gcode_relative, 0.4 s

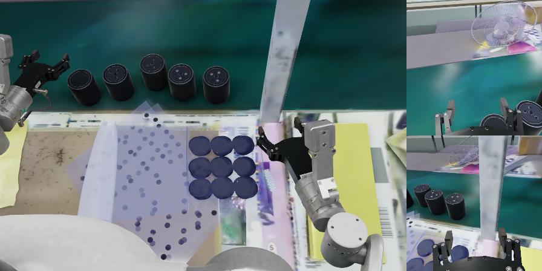R 359 -316 179, 93 28 -24, 29 -96 -2, 71. L 561 215 173, 95 -17 -26, -18 -98 0, 71. Camera -4 -201 853, 46 6 -89, 2 -100 -5

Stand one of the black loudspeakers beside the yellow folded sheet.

T2 G91 G1 X-7.6 Y-48.1 Z-10.3 A0.3 B1.9 C0.0 S70.6
